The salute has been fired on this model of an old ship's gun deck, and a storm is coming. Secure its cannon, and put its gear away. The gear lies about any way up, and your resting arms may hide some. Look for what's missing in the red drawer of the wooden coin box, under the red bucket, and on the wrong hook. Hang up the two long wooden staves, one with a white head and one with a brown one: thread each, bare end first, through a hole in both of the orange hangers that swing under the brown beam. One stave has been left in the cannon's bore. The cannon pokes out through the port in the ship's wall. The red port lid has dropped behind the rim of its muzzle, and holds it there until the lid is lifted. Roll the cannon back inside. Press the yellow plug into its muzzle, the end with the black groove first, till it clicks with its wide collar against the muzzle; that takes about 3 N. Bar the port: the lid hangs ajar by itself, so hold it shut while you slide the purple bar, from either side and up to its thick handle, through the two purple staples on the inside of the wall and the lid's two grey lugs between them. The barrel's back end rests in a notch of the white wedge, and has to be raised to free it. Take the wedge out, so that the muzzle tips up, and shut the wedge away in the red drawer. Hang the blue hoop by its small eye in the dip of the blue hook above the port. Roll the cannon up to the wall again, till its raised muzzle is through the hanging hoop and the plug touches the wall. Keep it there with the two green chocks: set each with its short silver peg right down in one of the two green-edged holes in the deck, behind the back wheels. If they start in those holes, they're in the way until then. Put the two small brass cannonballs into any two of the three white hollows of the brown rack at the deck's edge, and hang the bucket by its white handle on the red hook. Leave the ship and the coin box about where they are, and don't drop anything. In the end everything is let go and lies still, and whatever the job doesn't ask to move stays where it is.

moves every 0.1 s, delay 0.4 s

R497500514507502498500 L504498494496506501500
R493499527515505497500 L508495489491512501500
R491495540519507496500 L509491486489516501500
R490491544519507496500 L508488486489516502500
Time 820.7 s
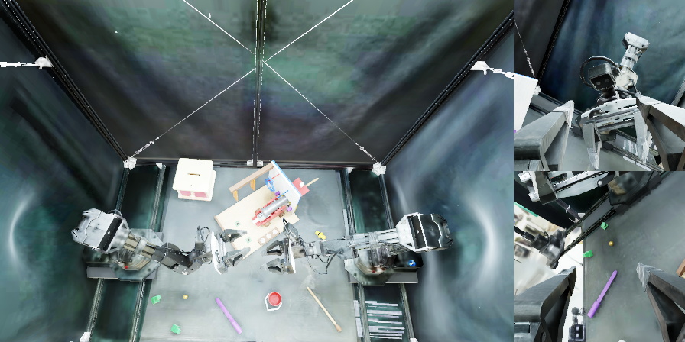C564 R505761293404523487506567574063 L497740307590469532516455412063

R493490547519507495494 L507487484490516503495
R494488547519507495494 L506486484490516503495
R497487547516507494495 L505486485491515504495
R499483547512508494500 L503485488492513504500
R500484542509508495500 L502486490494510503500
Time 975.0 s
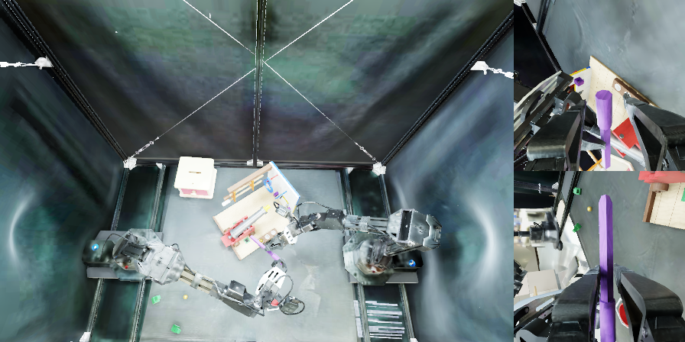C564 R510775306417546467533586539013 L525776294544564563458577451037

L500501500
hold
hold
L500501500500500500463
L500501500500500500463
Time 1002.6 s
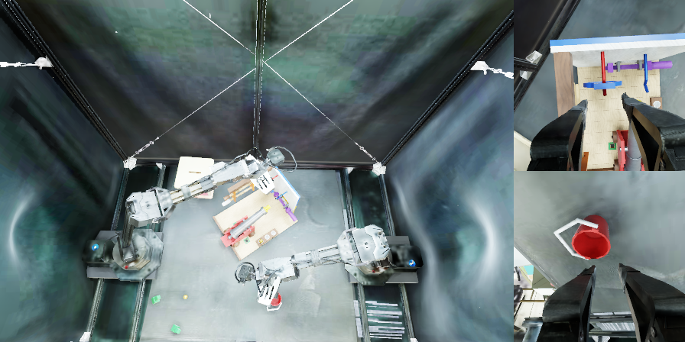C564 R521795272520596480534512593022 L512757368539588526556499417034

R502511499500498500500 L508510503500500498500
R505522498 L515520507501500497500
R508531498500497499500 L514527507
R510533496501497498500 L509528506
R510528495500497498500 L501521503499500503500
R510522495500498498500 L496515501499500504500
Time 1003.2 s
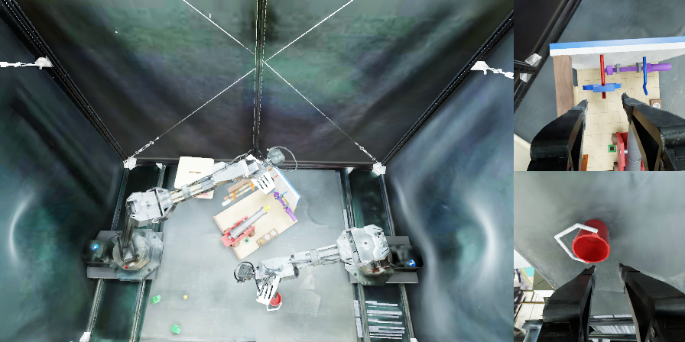C564 R520797272519596480533513593022 L515758369542587527556499417034

R509513496 L495511500499500504500
R507507497 L496509500
R506504497 L496508500
R506503496 L497507500
R506503496 L497507500499500502466
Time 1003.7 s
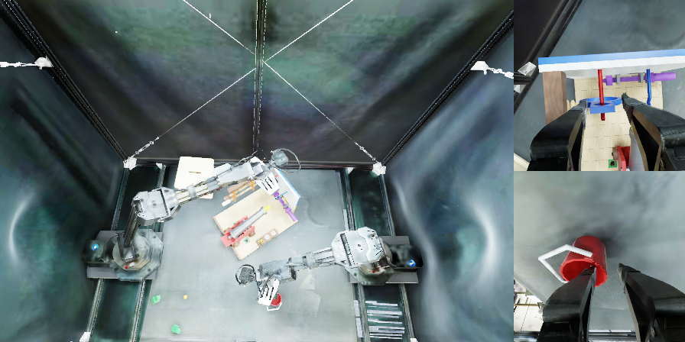C564 R522807271519596481532512594022 L517763370542587527556499417034

R506503496 L497507500499500502466
R505502498500499499477 L497503497499500501476
R503501499500499499477 L495500497499500502476
R502490500500499500490 L493497495499500502476
R501480500 L492494494
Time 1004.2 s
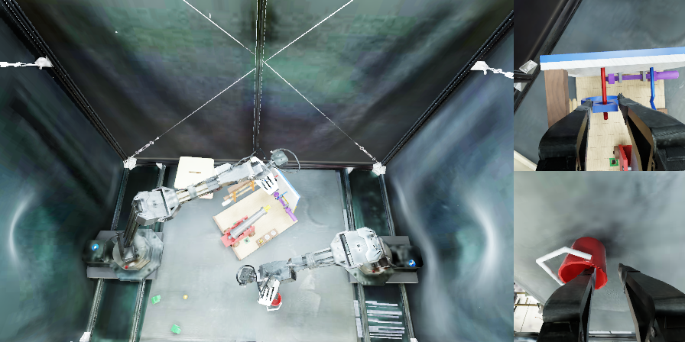C564 R522808271520596481531512594022 L517764370541587527556499417025

R500470500 L490493492
R497463500 L489492491
R494471499500501503496 L487494489500500500490
R494481500500501503496 L486496487
R494488500500501503496 L498497477
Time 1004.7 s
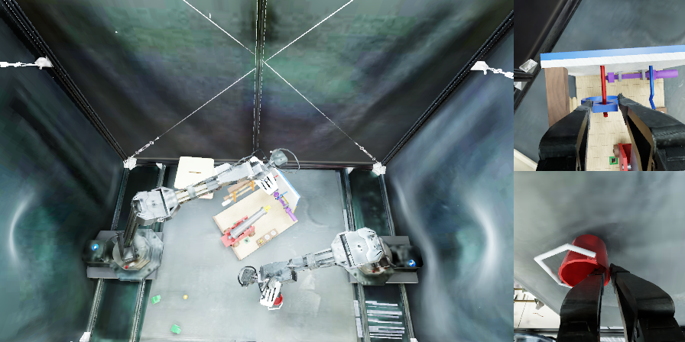C564 R525806271523595482530511595004 L516762370541587526556499417025

R494489499500501503496 L511495468500501499490
R494489499500501503496 L513494470
R494489499500501503496 L515496471
R495492499 L516500475
R497495500 L514499483
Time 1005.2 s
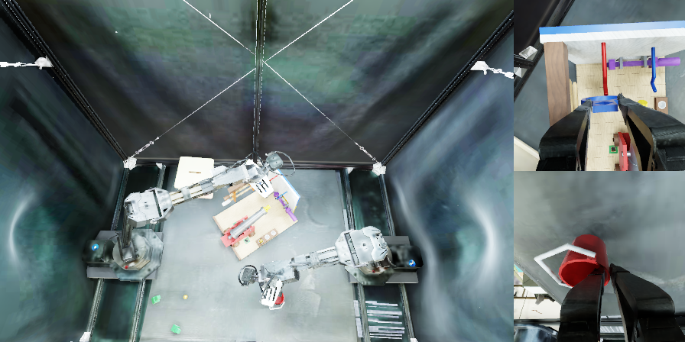C564 R525801271524595482530511595004 L512764364538589526557500418025

R499497500 L514502482500501500490
L515505480
L513504481
L509505485498501501490
L505505490497500503490
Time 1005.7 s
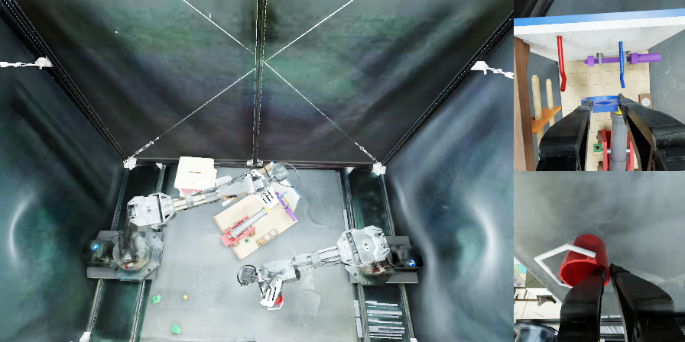C564 R524798271521596482530511595004 L516765357538589526556500417025

L504505493497500503490
L504504496496500503490
L504502497496500504490
L503501498497500503490
L505497498499500500490
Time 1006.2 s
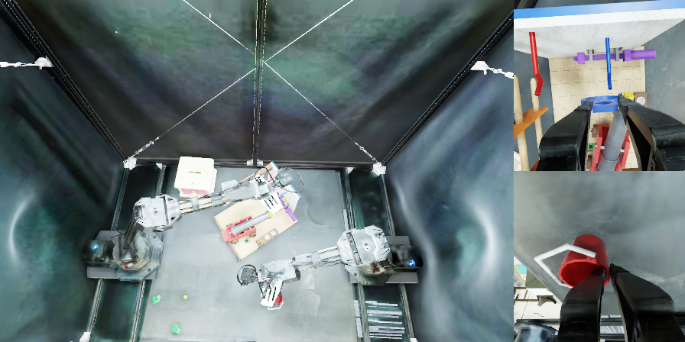C564 R524798271521596482530511595004 L518770353533591524556501417025

L509493499500501497490
L508493499500501496490
L506493499500500497490
L505493498
L504493498
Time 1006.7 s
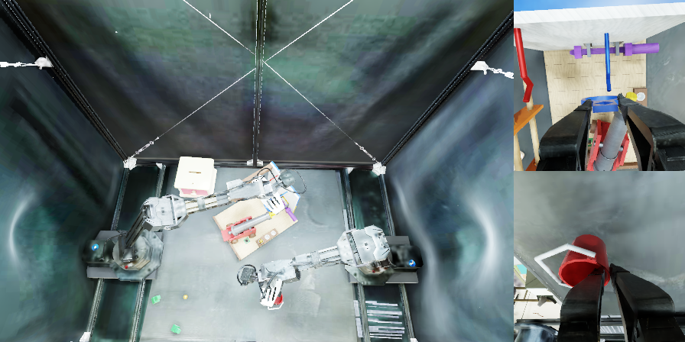C564 R524798271521596482530511595004 L519772353529594520556501417025

L504493498
L504493498
L504494498
L502496498
L502497499
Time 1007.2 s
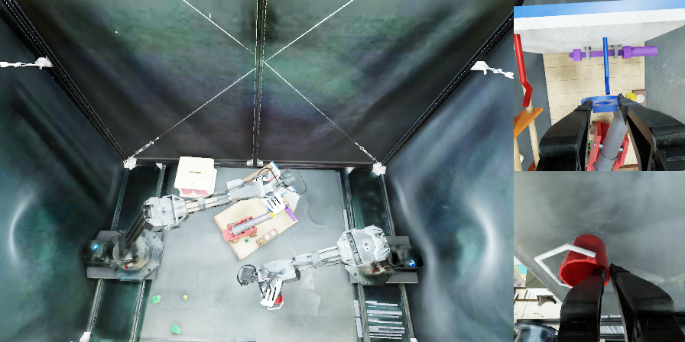C564 R524798271521596482530511595004 L519772353530593520556500417025

L501500499
L501500498
hold
hold
L504500500500500497490
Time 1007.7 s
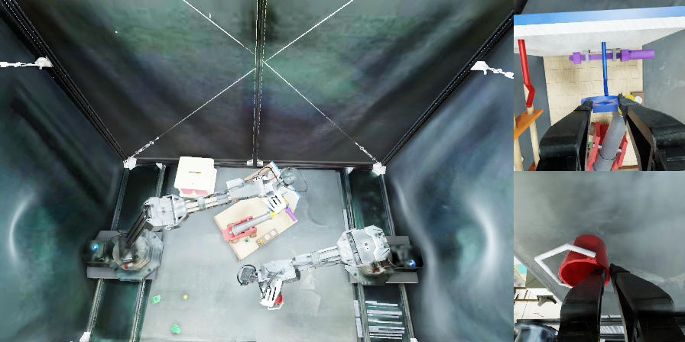C564 R524798271521596482530511595004 L520770353531593521556499417025

L507500501499499494490
L506502502499499496490
L501503504499499500490
L501504506
L503505507501499500490
L506506509502500498490
L508508509502500497490
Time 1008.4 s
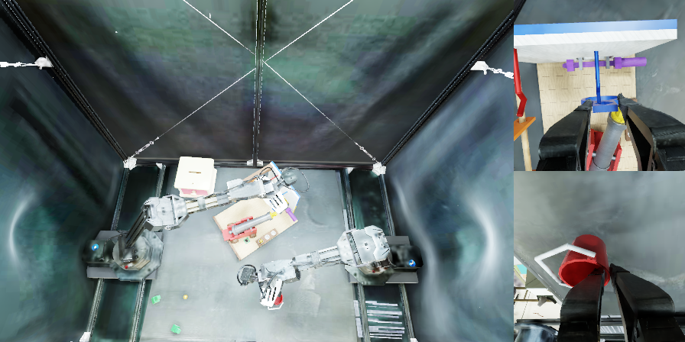C564 R524798271521596482530511595004 L523770353536591520557496418025

L507508507501500497490
L505508505502500497490
L505507504503500496490
L500507503502500498490
L496508500500500502490
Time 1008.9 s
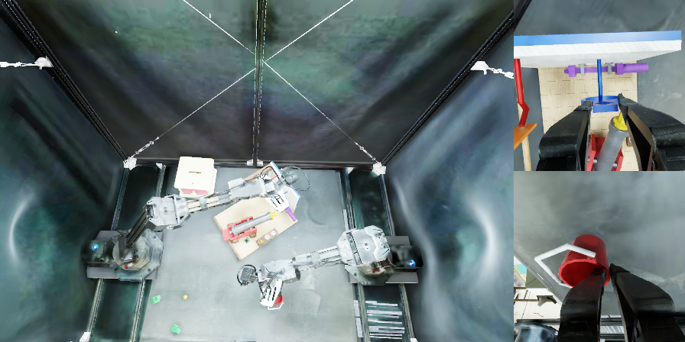C564 R524798271521596482530511595004 L525771355537590521557496418025

L495508498
L495507498
L497506499
L497506499
L497506499
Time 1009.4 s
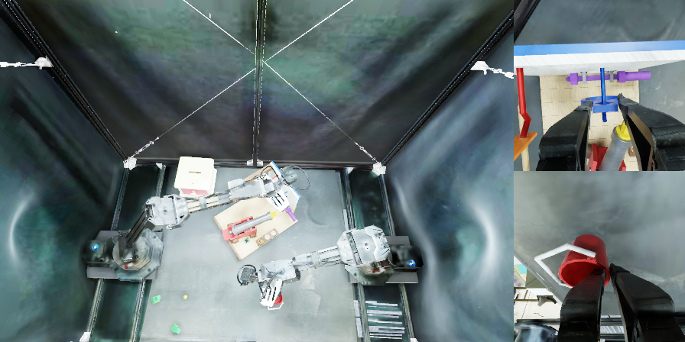C564 R524798271521596482530511595004 L526772356540589523557495418025

L497506499
L498506499
L498505499
L499504499
L499503499
L500503499
L500503499
